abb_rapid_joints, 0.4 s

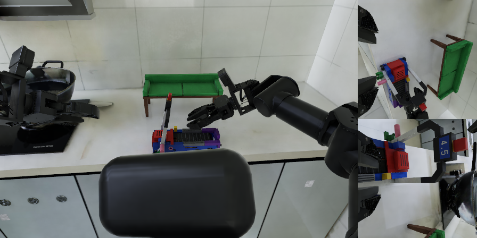R joints -93 -38 90 -61 -66 15 63, 615 -77 92, 9 88 -47, 99 -13 -5, 32. L joints -100 78 -66 -102 150 63 34, 476 230 216, 56 -56 -62, -35 -83 43, 55. Camera -67 20 562, 83 -7 -55, -8 -100 0
T_ROB_R: MoveAbsJ [-93.5,-38.2,89.6,-60.5,-65.6,14.5,63.4], vmax, fine, tool0;
T_ROB_R: g_MoveTo 32.3;
T_ROB_L: MoveAbsJ [-100.0,77.5,-66.3,-102.1,150.3,62.7,33.9], vmax, fine, tool0;
T_ROB_L: g_MoveTo 55.0;

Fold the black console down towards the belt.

T_ROB_R: MoveAbsJ [-91.4,-50.4,85.0,-81.0,-80.7,24.8,44.7], vmax, fine, tool0;
T_ROB_R: g_MoveTo 32.7;
T_ROB_L: MoveAbsJ [-94.1,80.7,-68.8,-112.1,158.4,42.3,31.5], vmax, fine, tool0;
T_ROB_L: g_MoveTo 56.1;
